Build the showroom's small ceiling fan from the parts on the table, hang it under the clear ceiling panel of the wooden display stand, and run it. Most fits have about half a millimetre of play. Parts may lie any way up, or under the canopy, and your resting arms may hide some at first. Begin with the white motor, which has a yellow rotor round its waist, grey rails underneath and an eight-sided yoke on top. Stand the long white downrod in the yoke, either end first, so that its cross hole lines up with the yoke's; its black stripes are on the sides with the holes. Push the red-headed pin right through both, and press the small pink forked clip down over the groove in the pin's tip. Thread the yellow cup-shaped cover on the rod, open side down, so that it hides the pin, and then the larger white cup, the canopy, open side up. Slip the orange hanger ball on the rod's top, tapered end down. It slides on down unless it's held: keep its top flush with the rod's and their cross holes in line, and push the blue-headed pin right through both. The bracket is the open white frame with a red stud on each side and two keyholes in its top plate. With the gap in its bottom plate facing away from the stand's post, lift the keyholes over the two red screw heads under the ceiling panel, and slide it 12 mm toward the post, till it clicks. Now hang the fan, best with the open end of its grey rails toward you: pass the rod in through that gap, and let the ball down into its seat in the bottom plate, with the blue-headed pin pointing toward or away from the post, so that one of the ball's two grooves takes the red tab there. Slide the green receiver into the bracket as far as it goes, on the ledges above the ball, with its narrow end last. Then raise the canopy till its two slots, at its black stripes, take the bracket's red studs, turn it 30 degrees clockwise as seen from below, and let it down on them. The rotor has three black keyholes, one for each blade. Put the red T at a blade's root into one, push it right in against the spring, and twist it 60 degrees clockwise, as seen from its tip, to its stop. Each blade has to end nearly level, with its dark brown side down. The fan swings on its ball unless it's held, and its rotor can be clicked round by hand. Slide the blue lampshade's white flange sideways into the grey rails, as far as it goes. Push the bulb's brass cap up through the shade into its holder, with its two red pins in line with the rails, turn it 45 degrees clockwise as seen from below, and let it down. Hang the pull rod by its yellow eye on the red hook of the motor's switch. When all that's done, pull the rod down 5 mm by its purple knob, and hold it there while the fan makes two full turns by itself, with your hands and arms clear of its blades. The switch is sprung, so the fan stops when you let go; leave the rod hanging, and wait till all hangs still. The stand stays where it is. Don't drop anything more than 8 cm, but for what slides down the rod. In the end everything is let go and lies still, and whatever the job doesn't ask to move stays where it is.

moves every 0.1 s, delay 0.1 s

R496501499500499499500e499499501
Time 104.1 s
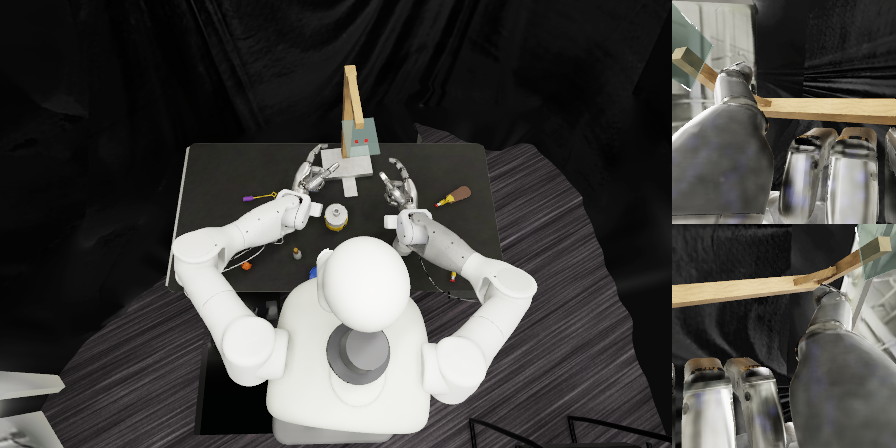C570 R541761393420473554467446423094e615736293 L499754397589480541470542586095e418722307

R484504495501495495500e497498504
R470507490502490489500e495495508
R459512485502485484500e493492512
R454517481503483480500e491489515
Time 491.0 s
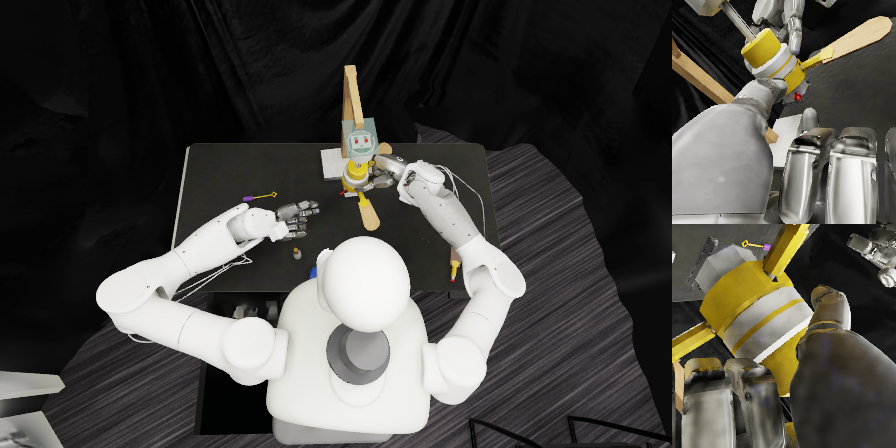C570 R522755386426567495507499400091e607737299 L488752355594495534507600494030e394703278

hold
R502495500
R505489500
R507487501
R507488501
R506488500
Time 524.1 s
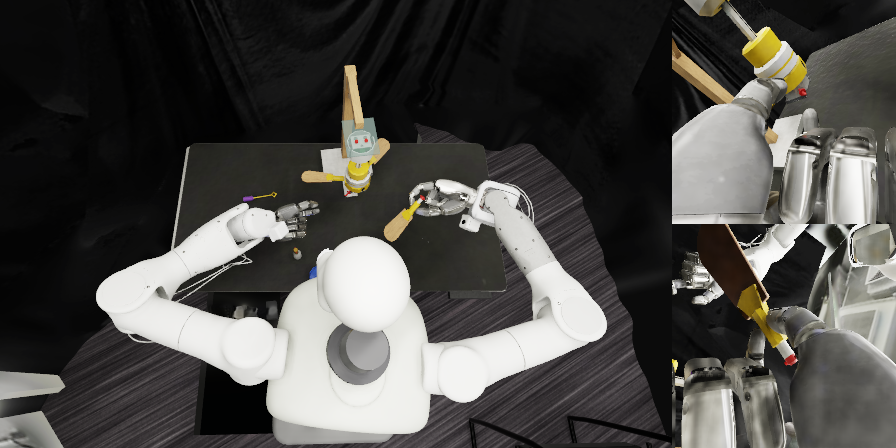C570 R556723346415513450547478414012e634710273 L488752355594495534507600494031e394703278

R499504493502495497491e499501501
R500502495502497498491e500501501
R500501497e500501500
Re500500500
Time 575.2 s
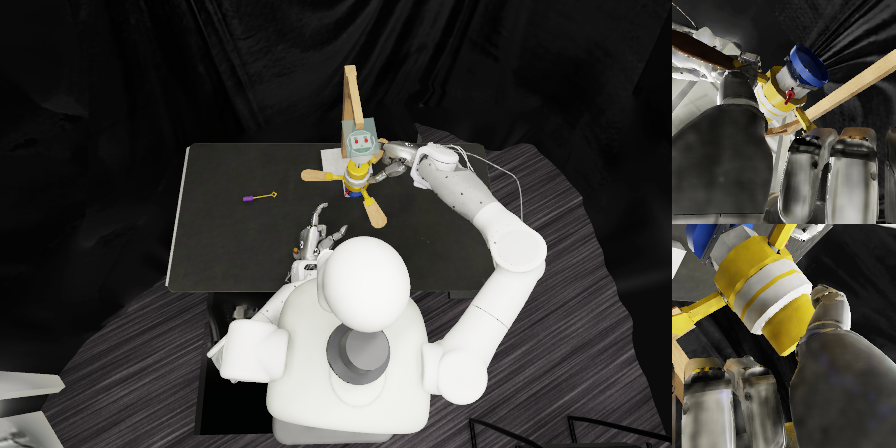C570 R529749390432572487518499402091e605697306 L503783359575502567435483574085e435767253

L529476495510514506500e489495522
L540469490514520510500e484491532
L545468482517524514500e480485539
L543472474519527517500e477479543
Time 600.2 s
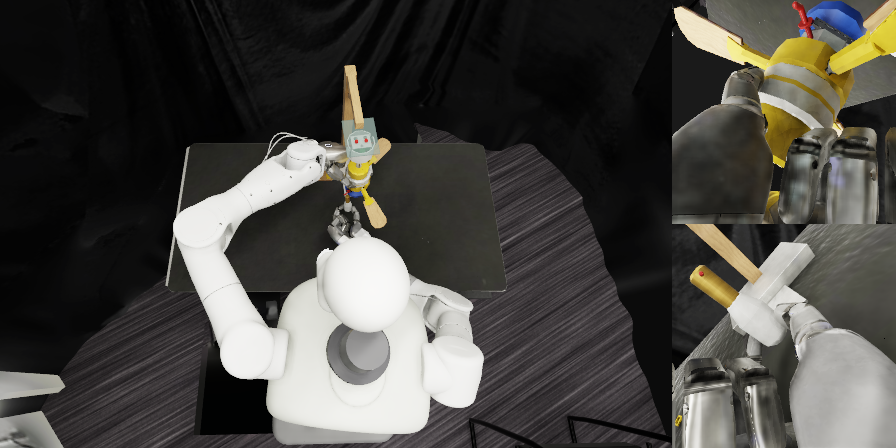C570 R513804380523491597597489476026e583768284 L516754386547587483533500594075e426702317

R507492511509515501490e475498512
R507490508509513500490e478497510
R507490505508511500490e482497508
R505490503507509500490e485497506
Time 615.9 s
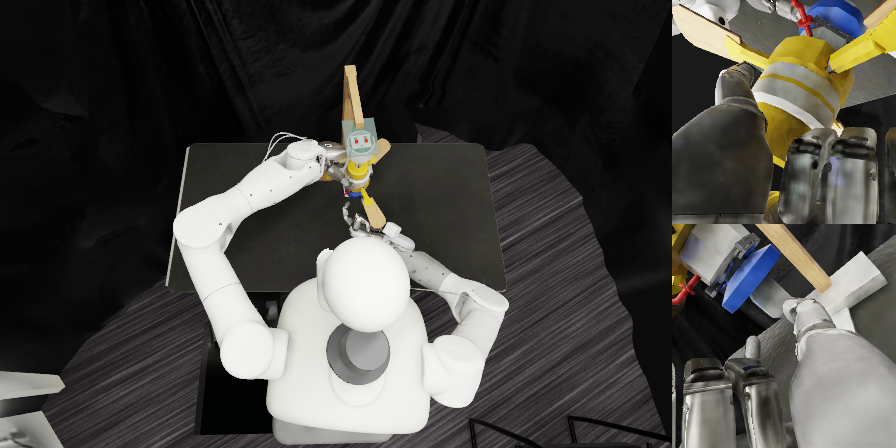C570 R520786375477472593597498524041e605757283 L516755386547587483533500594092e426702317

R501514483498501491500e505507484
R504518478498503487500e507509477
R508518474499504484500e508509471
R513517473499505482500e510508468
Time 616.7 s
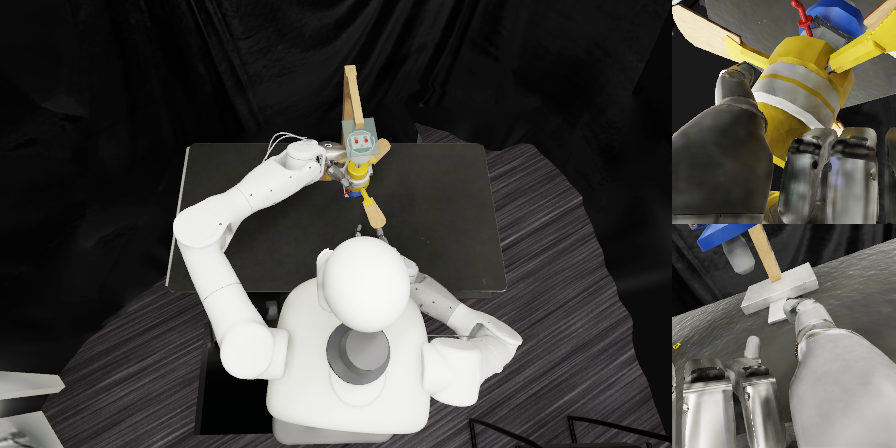C570 R530796357481480596588453508041e613762261 L516755386547587483533500594092e426702317

R526492486504509483500e507497477
R521491489504507487500e506497483
R513495493503503492500e504497490
R504499497e501499496
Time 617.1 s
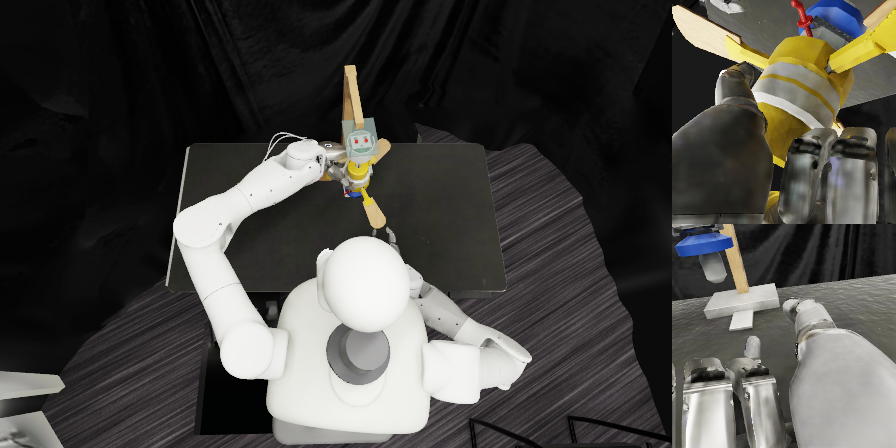C570 R541793352487476596575434494041e616761252 L516755386547587483533500594092e426702317

hold
hold
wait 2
L493487508e499495500
L479460522e498484499
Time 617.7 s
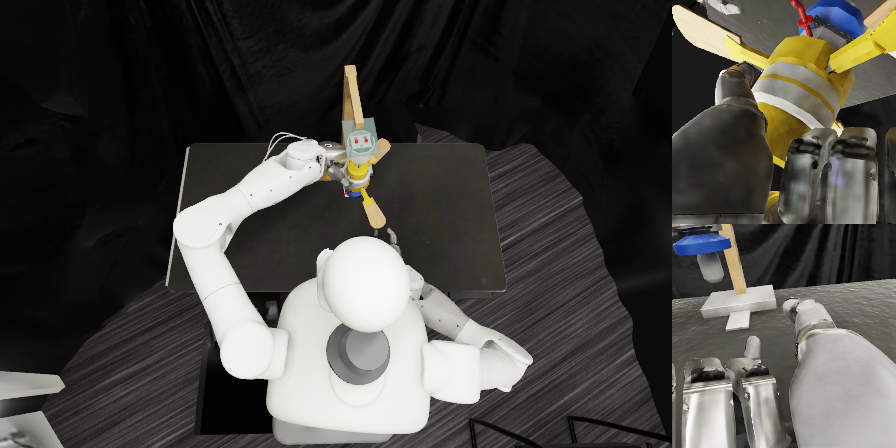C570 R541792352487476596574433494041e616760251 L515754387547587483533501594092e426701316

L477453522e498481498
L489476510e499491499
L499496501
hold
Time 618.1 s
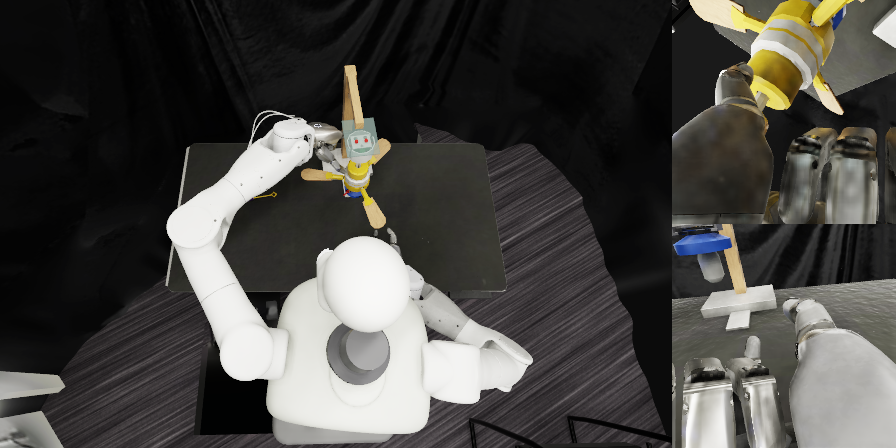C570 R541792352486476596574433494041e616760251 L508741393547587483533500594092e425696316

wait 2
L457509523504490508500e489496493
L356524561512467524500e465489477
L385516545509474518500e472491481
L362508529508472520500e471492476
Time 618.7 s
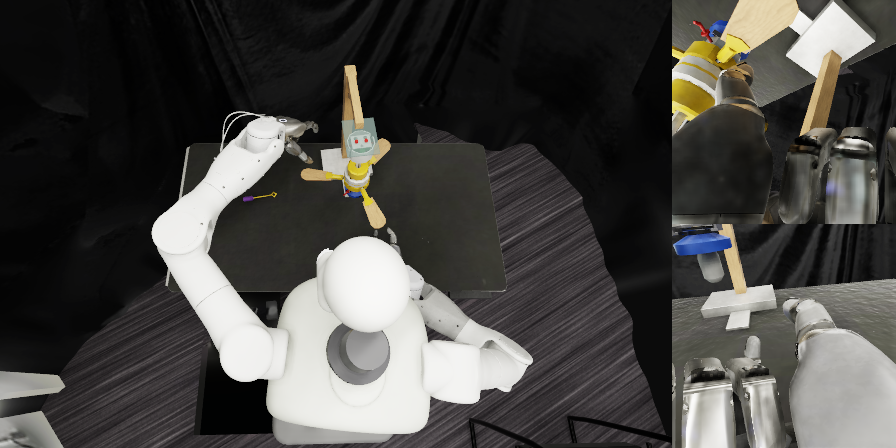C570 R541792352486476596574433494041e616760251 L475747406530595502508496600092e418694311

L395506519507479516500e479494482
L416501507505483511500e483497484
L454501503503491507500e491498492
L484500501501496502500
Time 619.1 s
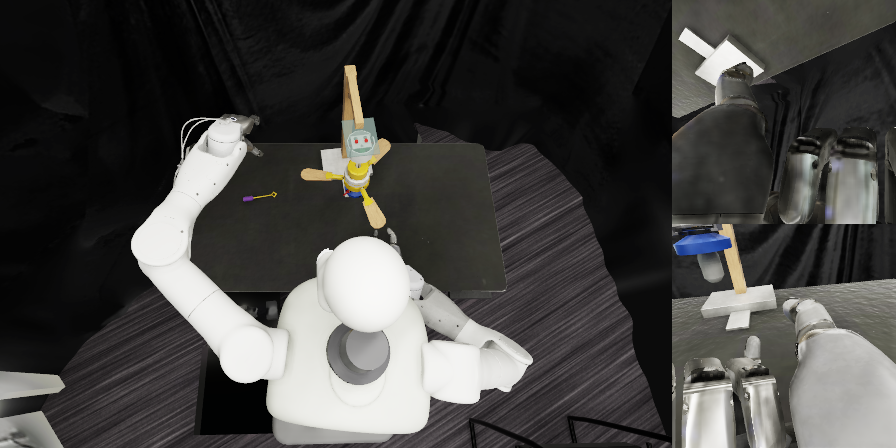C570 R541792352486476596574433494041e616760251 L434749411507599515481487597092e410692304

L503499500
hold
hold
hold
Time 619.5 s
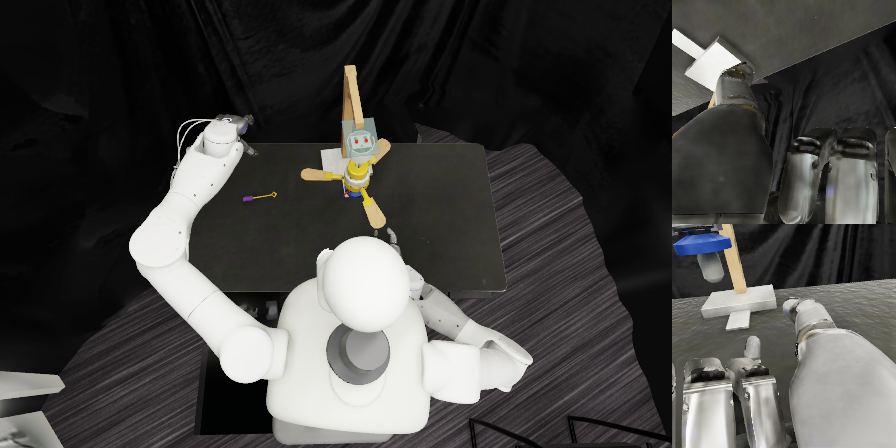C570 R541792352486476596574433494041e616760251 L432749411505599516479486597092e410692304

L497520498497499503500e503504504
L488570488492496511500e511516512
L479618472487495519500e519530519
L475631457486497523500e524539520
L477611453489500522500e522538514
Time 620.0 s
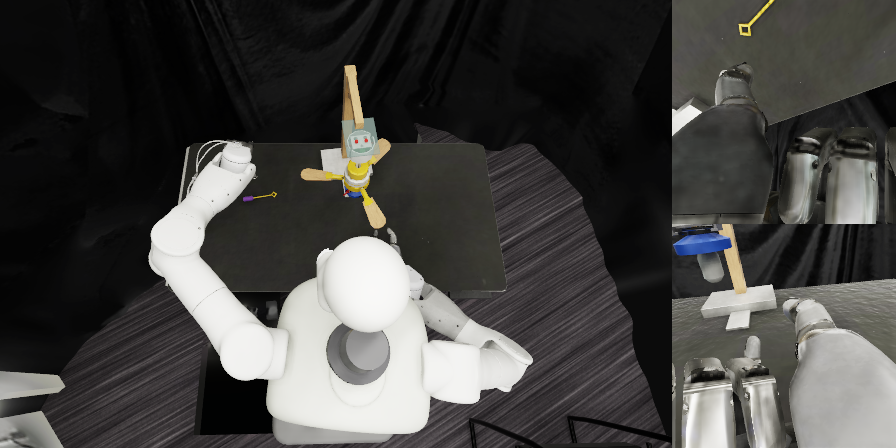C570 R541792352486476596574433494041e616760251 L426785403485599501475495597092e415700308

L486569465493501514500e515527508
L496525486497500505500e506511503
L499503499
L500500500
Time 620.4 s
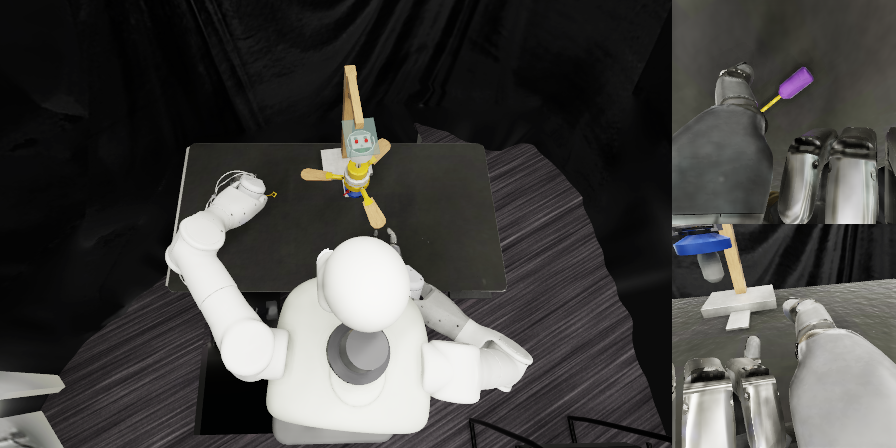C570 R541792352486476596574433494041e616760251 L421809391468594492476500597092e420710312

hold
hold
L500506500500501500460
L500512500500501500460
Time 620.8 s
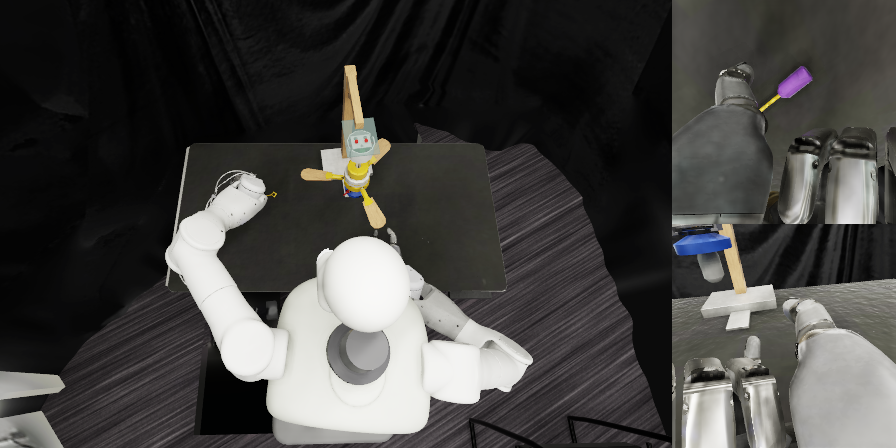C570 R541792352486476596574433494041e616760251 L421810391468594492476500597080e420710312

L501513500500501500473
L501511499500501500488
L501510499
L501508500500500500492
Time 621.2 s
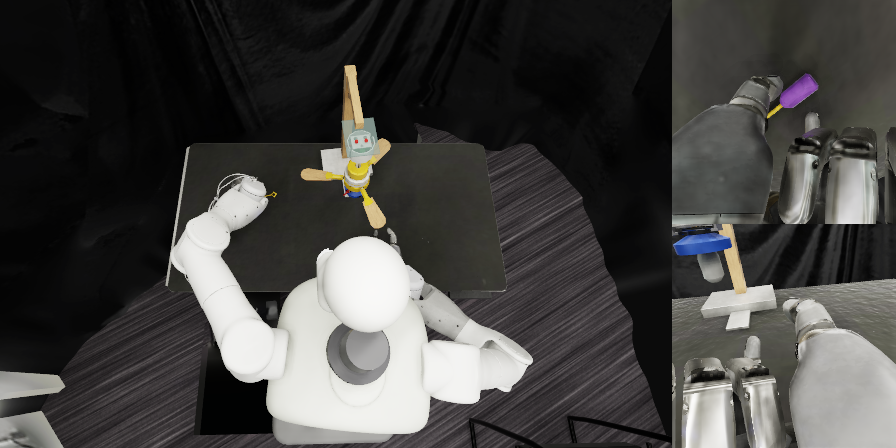C570 R541792352486476596574433494041e616760251 L421815391468594493477500597039e422713313

L501506500500500500491
L501504500500500500489
L501504500500500500492
L500502500500500500478
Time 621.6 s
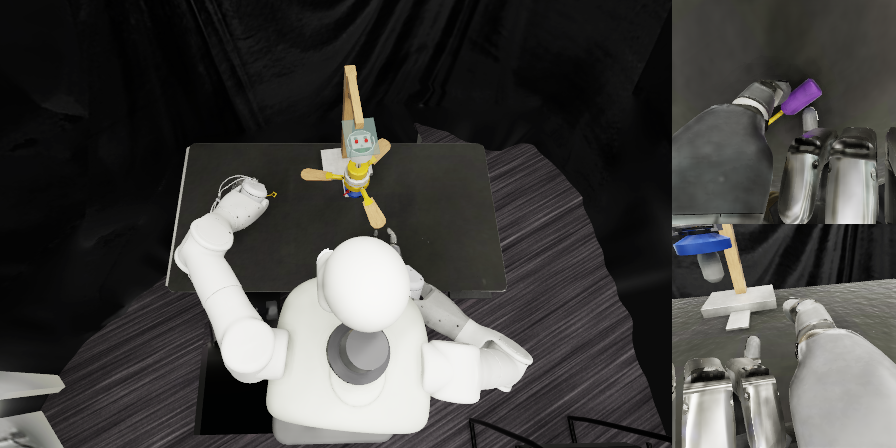C570 R541792352486476596574433494041e616760251 L421817391467594493477500597023e424715313

L501501499500500500482
L501500500500500499491
L500500500500500499491
L500500500500500500491
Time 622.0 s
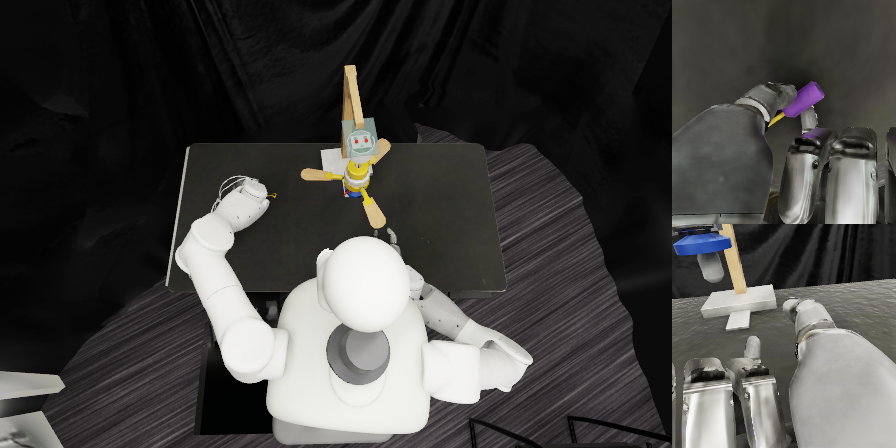C570 R541792352486476596574433494041e616760251 L421817391468594493477500597013e424715313

L500494500
L500488500
L499486500
L499486500
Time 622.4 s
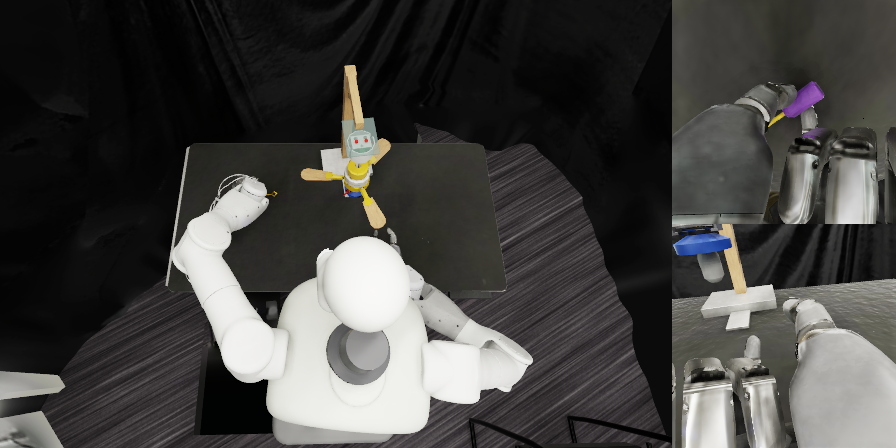C570 R541792352486476596574433494041e616760251 L421814391468594492477500597013e422713313

L498486501
L499487501
L499493500
L499498500
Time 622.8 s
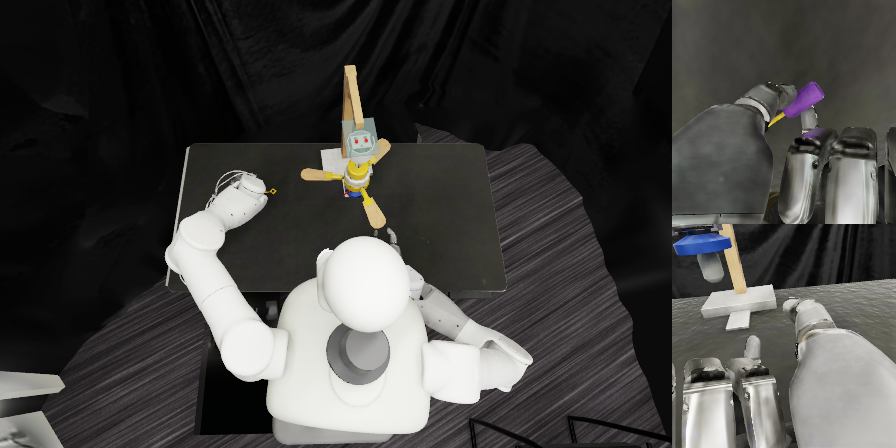C570 R541792352486476596574433494041e616760251 L421809391468594493477500597013e420709312

hold
hold
L508500496499501498491e498499499
L528498487496504493491e493495496
L549493477493507489491e489492493
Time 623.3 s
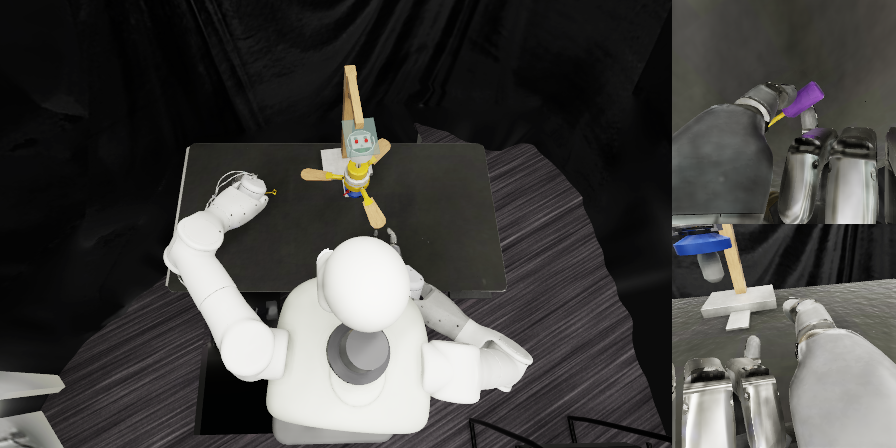C570 R541792352486476596574433494041e616760251 L425809390471595491478502598013e419708311

L558486473493509487491e487491491
L552483475495509488491e488492491
L532486484497506492491e492495494
L511494494499502497491e497498498
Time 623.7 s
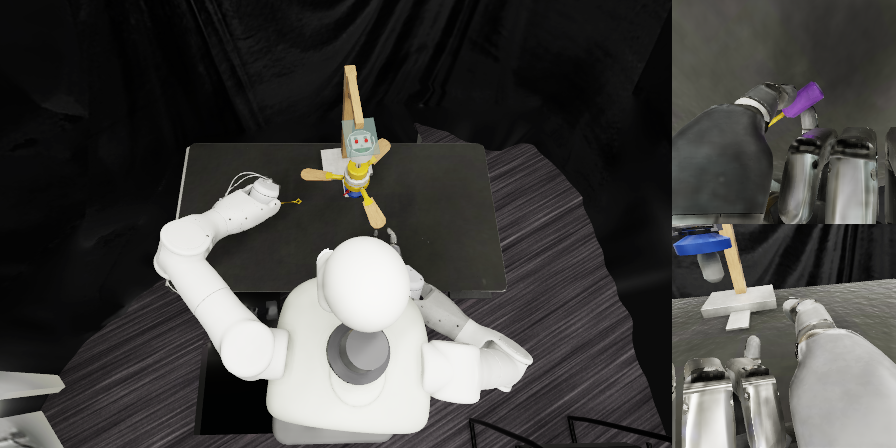C570 R541792352486476596574433494041e616760251 L447803380486598486492513599013e414705308

hold
hold
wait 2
L505501501500501499491e501502501
L518505501501502496491e503507502
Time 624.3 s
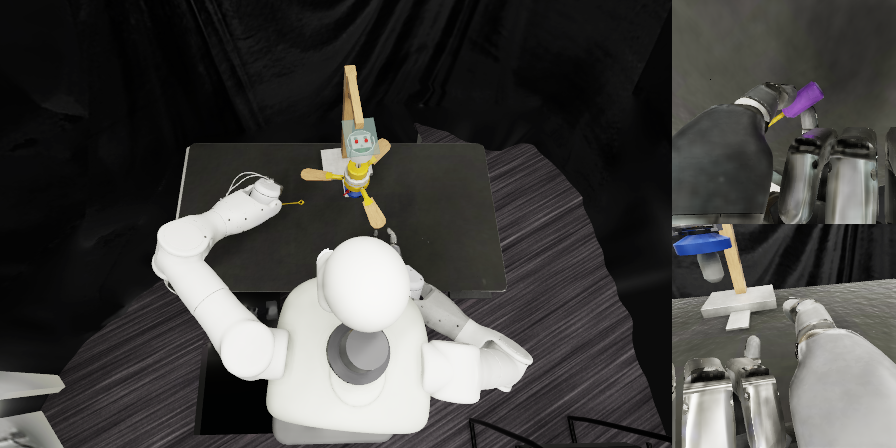C570 R541792352486476596574433494041e616760251 L449802379488598486493514599013e414705308

L535510499503504492491e506514503
L551514496504505488491e508520503
L564516493505505485491e511527503
L575515490506505481491e512533501
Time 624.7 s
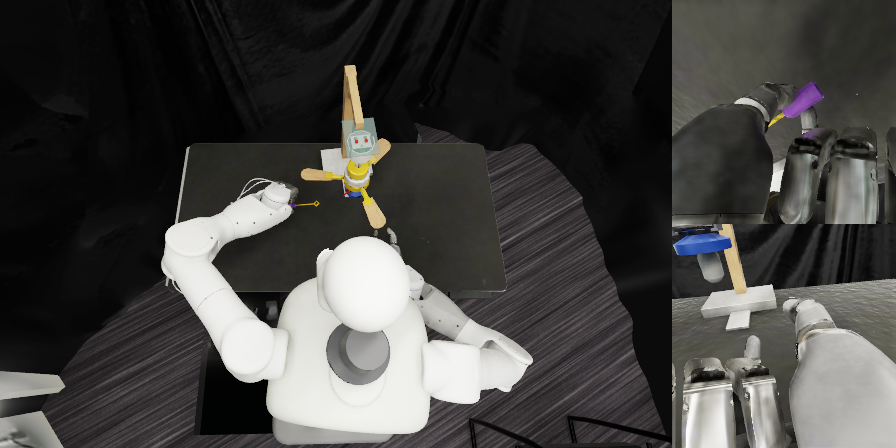C570 R541792352486476596574433494041e616760251 L466807379502600492500508600013e417712309

L582511486506504477491e514539497
L585505481506502474491e515543493
L583498479506499471491e516546487
L576491480506496469491e516548481
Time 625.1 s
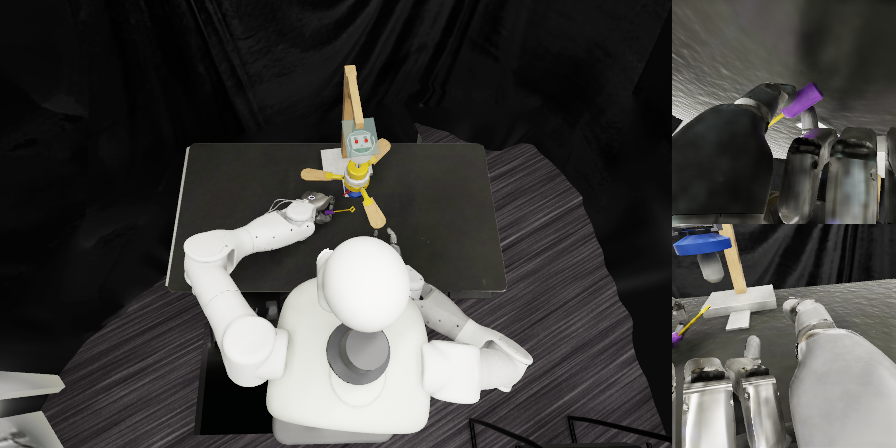C570 R541792352486476596574433494041e616760251 L502809375538593503504495600013e423729306

L563484483505492469491e517548475
L548480487505487470491e517546469
L531479492504483471491e517543464
L512481496503480473491e516539460
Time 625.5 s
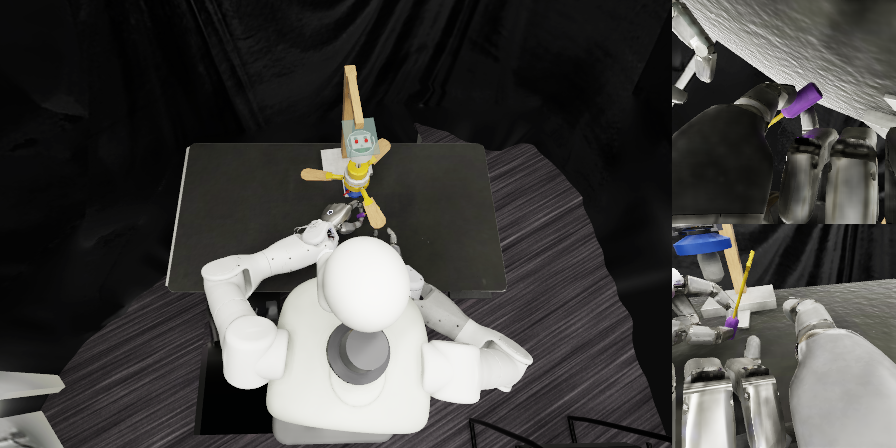C570 R541792352486476596574433494041e616760251 L527801370573564522483486598013e430750295

L494485500503478476491e515534457
L480491501502477479491e515529456
L470497500502476483491e514523457
L464503498501477487491e513517461
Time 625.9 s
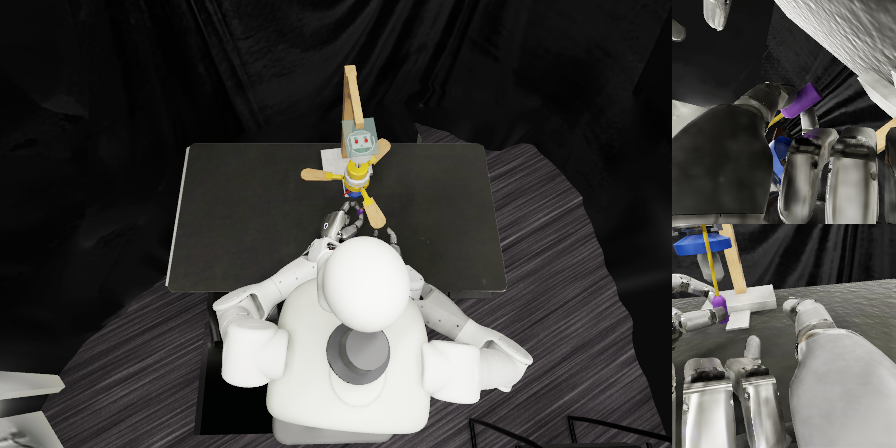C570 R541792352486476596574433494041e616760251 L522796370578535552447493584013e437763277

L463507496500480490491e511512465
L466508494500483493491e509509471
L474506494500487496491e506505479
L485504496500493498491e504503488
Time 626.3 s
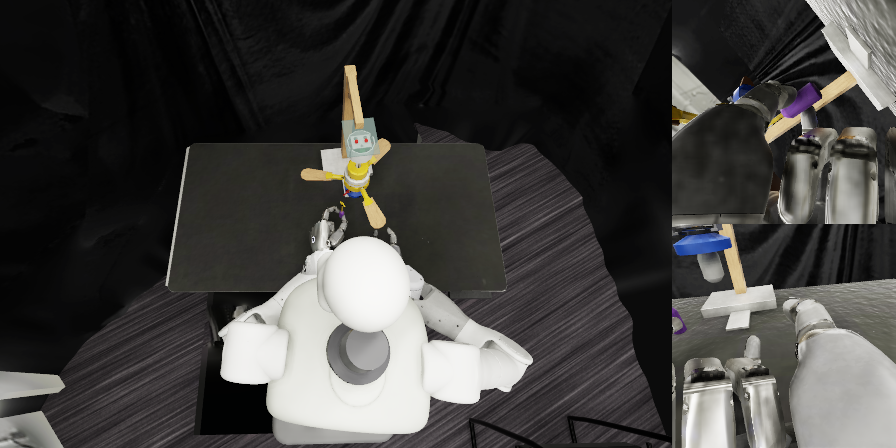C570 R541792352486476596574433494041e616760251 L507798368563525573424500565013e442769264

L495502499e502501496
hold
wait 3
L503493503e501500502
L508481509e502500507
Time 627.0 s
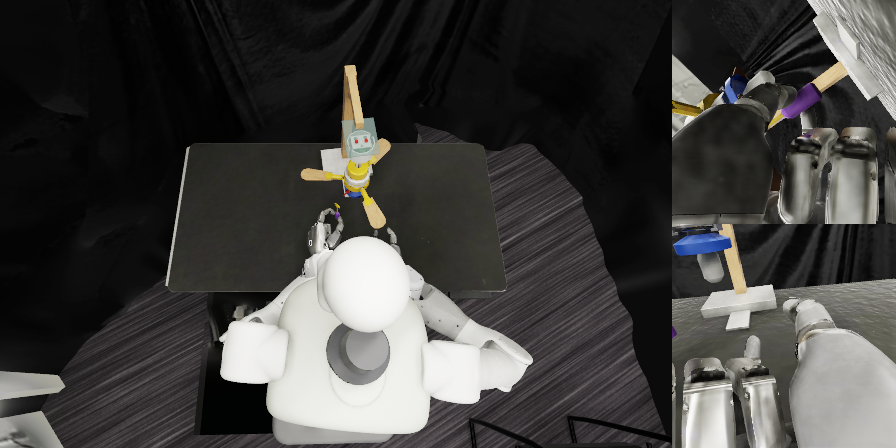C570 R541792352486476596574433494041e616760251 L504798368560524576422501562013e443769261

L509479510e502499508
L504490504e501500504
hold
hold
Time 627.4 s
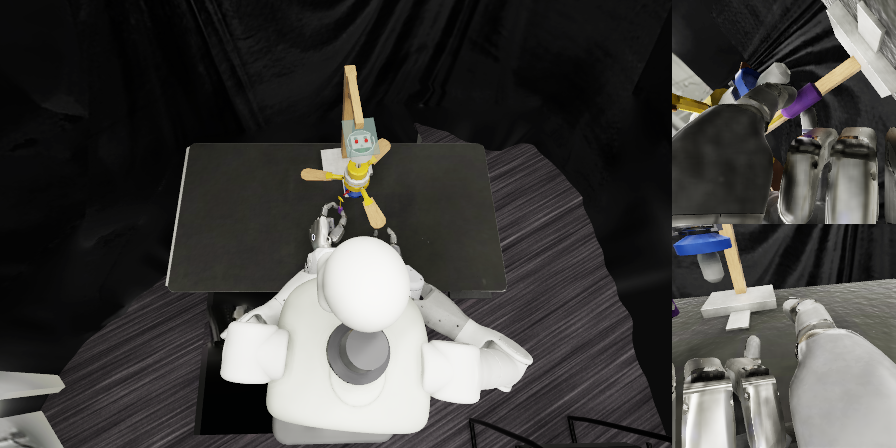C570 R541792352486476596574433494041e616760251 L507792371560523576421501562013e443769263

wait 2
L502499502498498500491
L503499503497495501491
L505498504497495501491e523506490
Re500500500 L503499503e514504493
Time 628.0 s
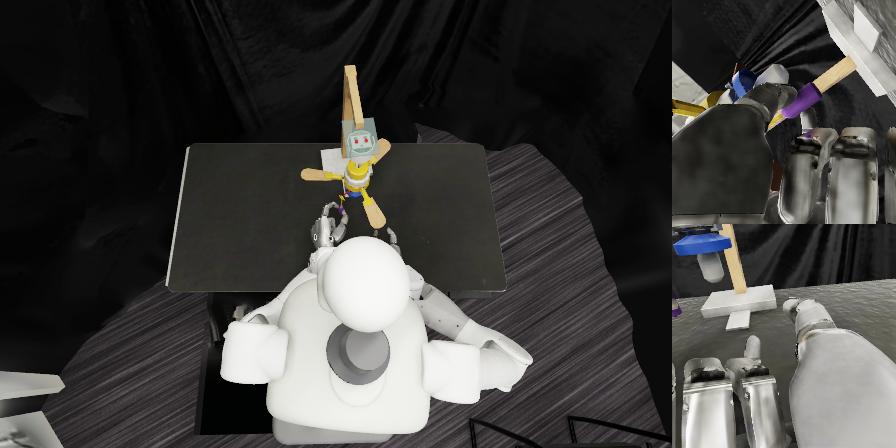C570 R541792352486476596574433494041e616760251 L508792372557527578419502558013e445770264

L503501501498498499491
hold
L502500501
L502501502
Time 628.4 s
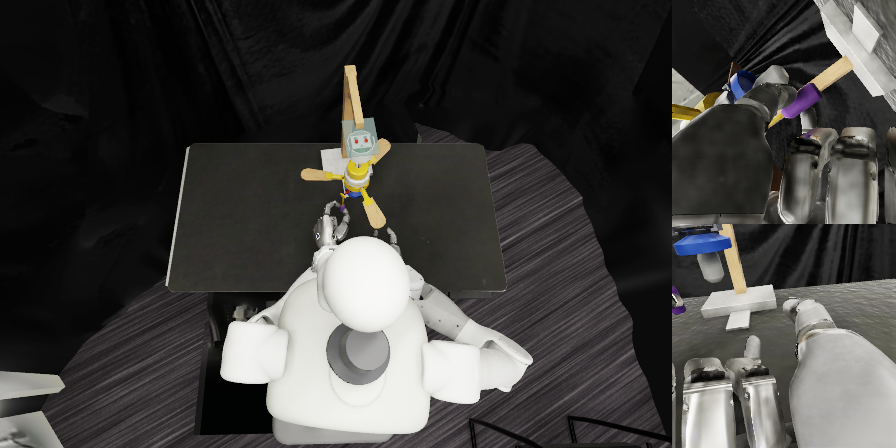C570 R541792352486476596574433494041e616760251 L509792372555528579417504556013e450771262

L502501503
L502502503e507501499
L502502502e507501499
L502503502
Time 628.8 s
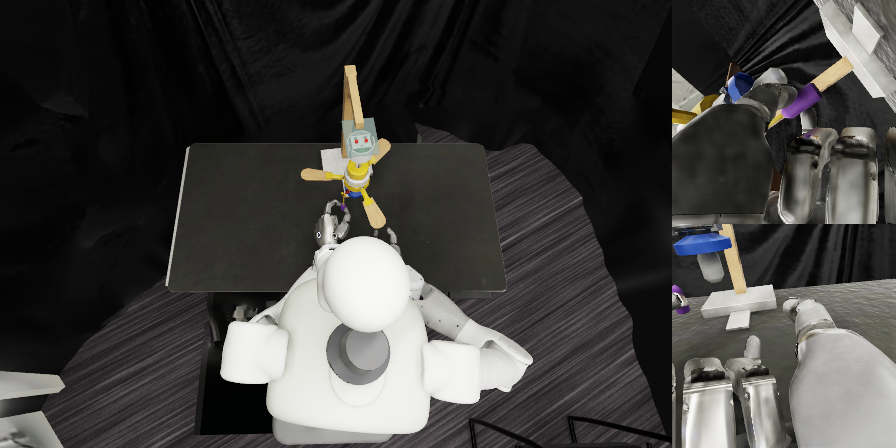C570 R541792352486476596574433494041e616760251 L509793373555528579417504556013e451771263

L502502503
L502500503
L502500503e507501499
L503500503e507501499
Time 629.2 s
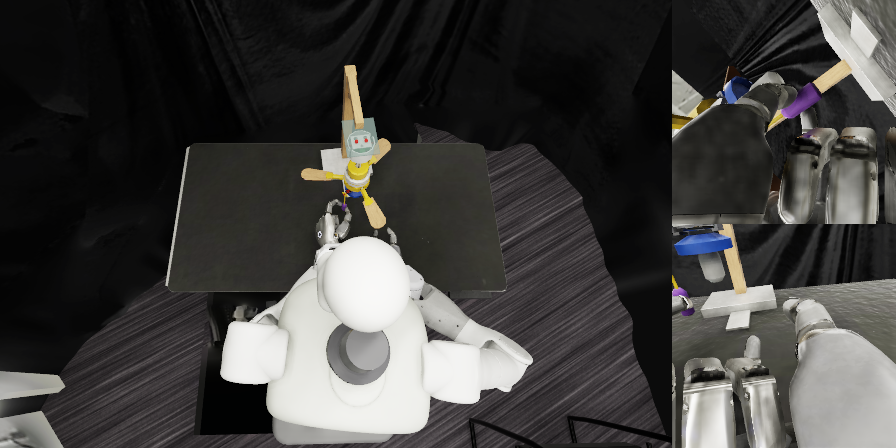C570 R541792352486476596574433494041e616760251 L510793374555528579417504556013e453771263

L503502501
L501503501
hold
hold
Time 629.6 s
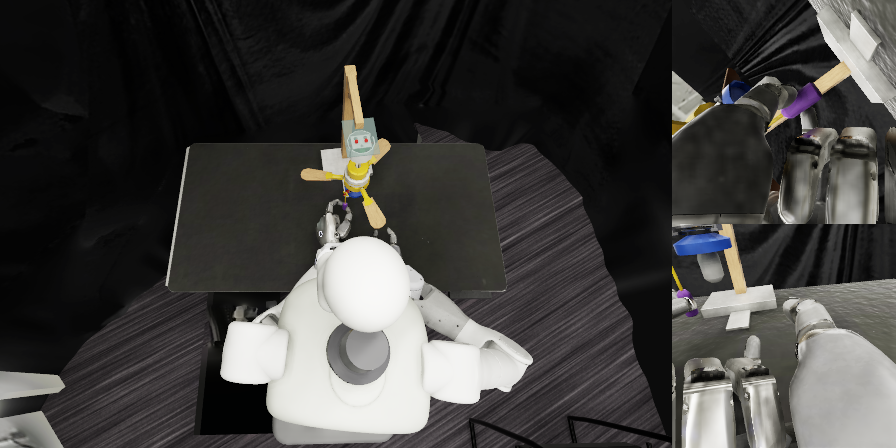C570 R541792352486476596574433494041e616760251 L511795375555528579417504556013e454771263

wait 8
L500501500
L500503500
L500503500e505501496
L500504500e505501496
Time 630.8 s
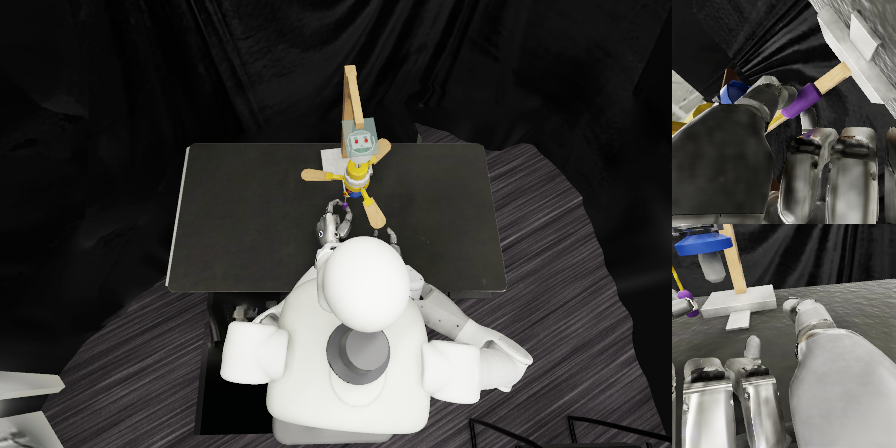C570 R541792352486476596574433494041e616760251 L511795375555528579417504556013e455771263

L500504499
L499504500
L499503500
hold
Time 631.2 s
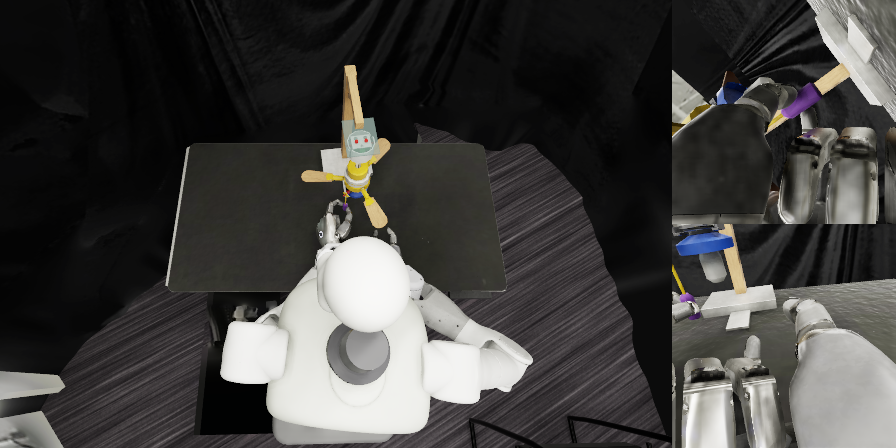C570 R541792352486476596574433494041e616760251 L511796375555528579417504556013e456771263

hold
hold
hold
hold
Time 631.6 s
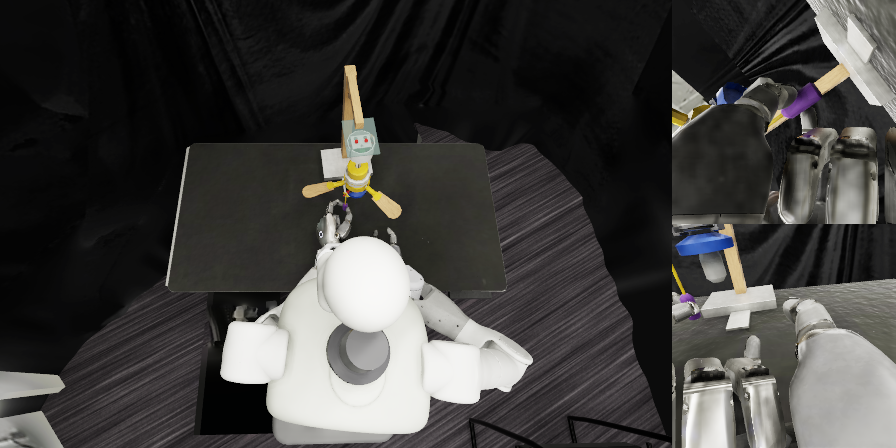C570 R541792352486476596574433494041e616760251 L511796375555528579417504556013e456771263

hold
hold
hold
hold
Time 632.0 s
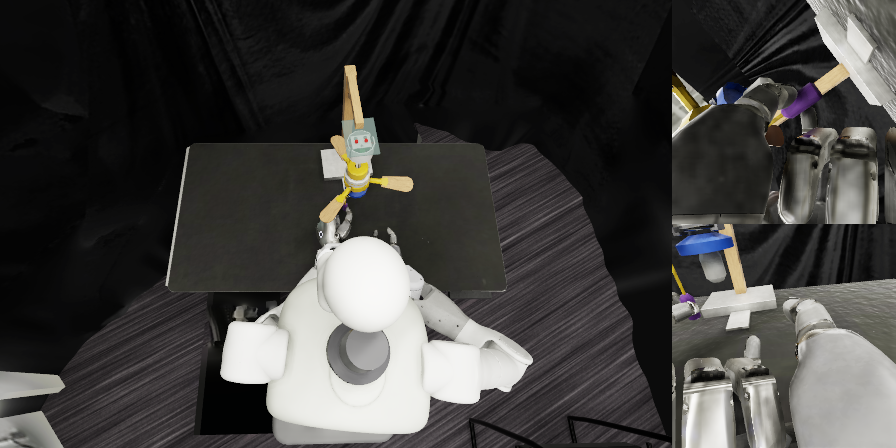C570 R541792352486476596574433494041e616760251 L511796375555528579417504556013e456771263

hold
hold
hold
hold
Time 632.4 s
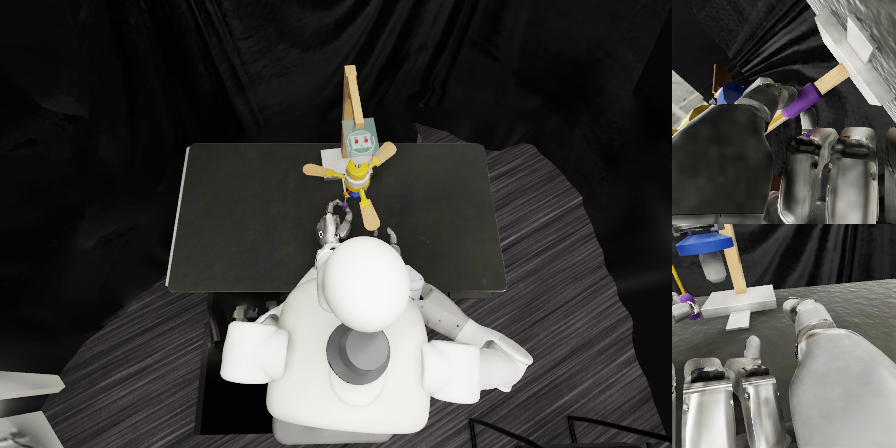C570 R541792352486476596574433494041e616760251 L511796375555528579417504556013e456771263

hold
hold
hold
hold
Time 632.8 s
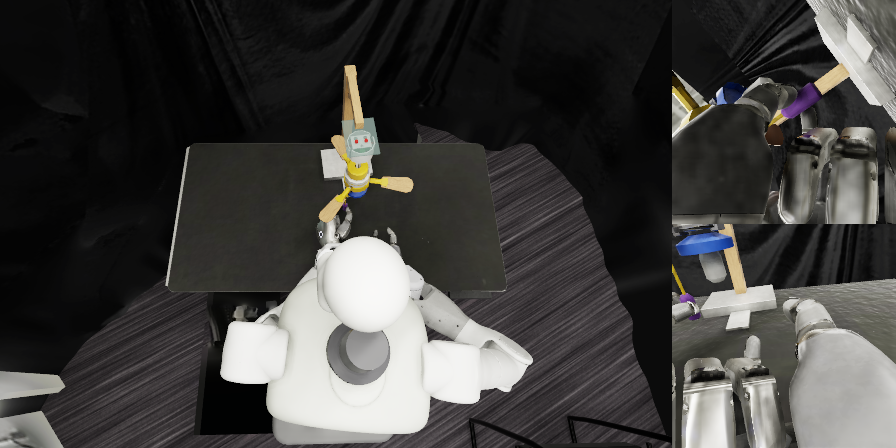C570 R541792352486476596574433494041e616760251 L511796375555528579417504556013e456771263

hold
hold
hold
hold
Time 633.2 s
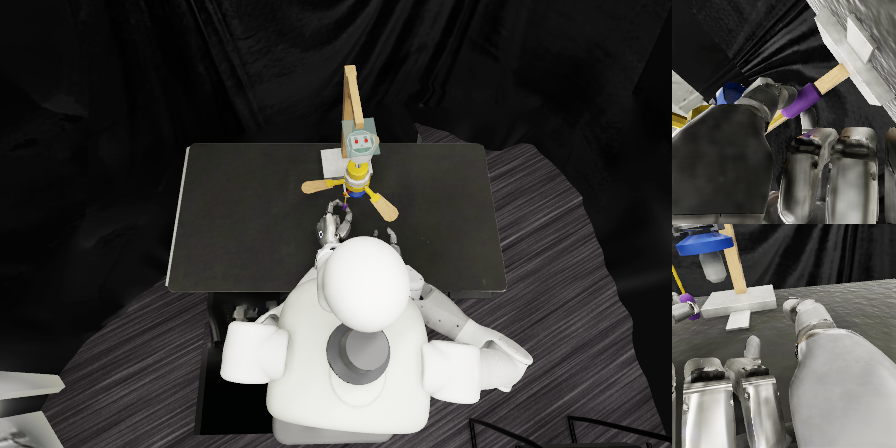C570 R541792352486476596574433494041e616760251 L511796375555528579417504556013e456771263

hold
hold
hold
hold
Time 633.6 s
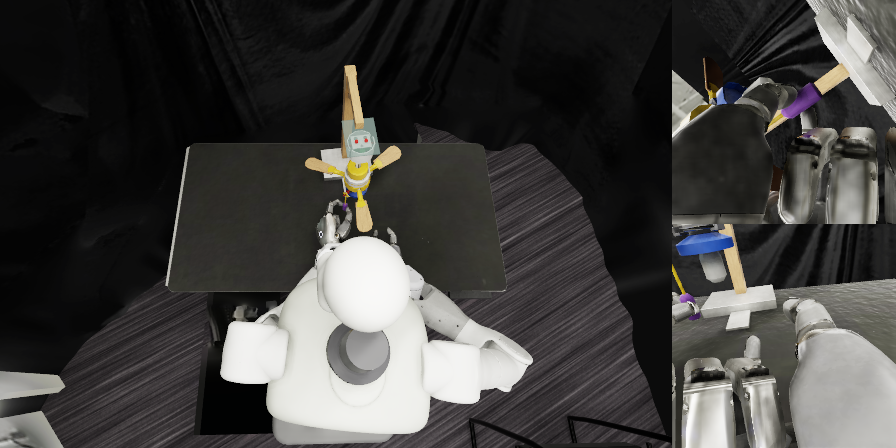C570 R541792352486476596574433494041e616760251 L511796375555528579417504556013e456771263

hold
hold
hold
hold
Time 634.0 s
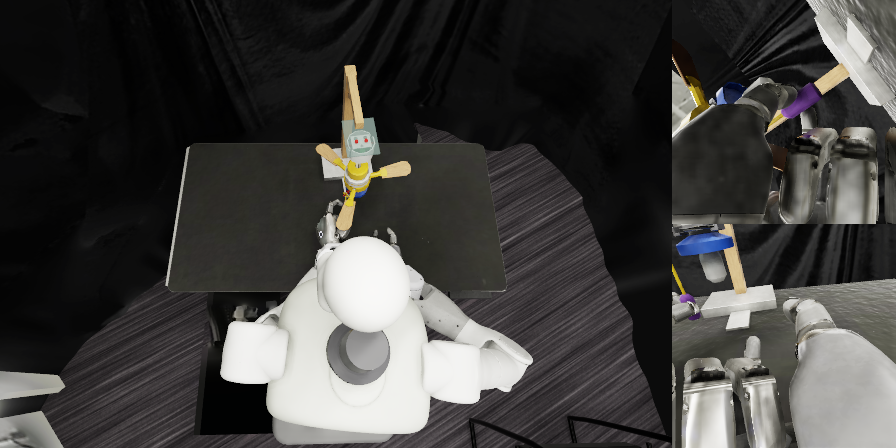C570 R541792352486476596574433494041e616760251 L511796375555528579417504556013e456771263

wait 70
L500499500
L500497500
L501495500
L500495500
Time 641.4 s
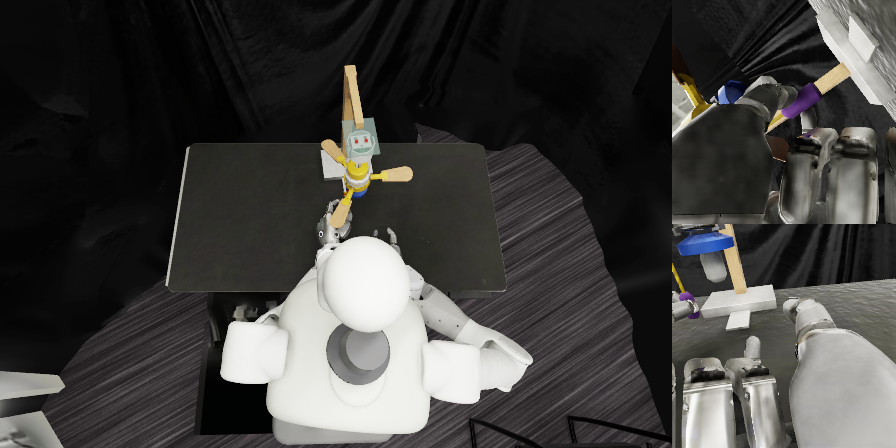C570 R541792352486476596574433494041e616760251 L511795375555528579417504556013e456771263

L500497500
hold
hold
hold
